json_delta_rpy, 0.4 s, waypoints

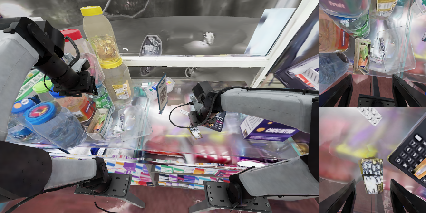R 275 -138 71, 29 9 -95, 27 -96 0, 53. L 245 316 275, 39 6 -92, 17 -99 0, 59. Camera -81 -4 559, 68 9 -72, 8 -100 -4

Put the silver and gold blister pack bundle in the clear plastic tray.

{"right": {"position": {"x": -12.2, "y": 0.8, "z": -5.1}, "rotation": {"roll": -0.1, "pitch": -0.9, "yaw": -1.8}, "grip": 0.55}, "left": {"position": {"x": 0.0, "y": 0.0, "z": 0.2}, "rotation": {"roll": 0.0, "pitch": -0.1, "yaw": -0.1}, "grip": 0.61}}
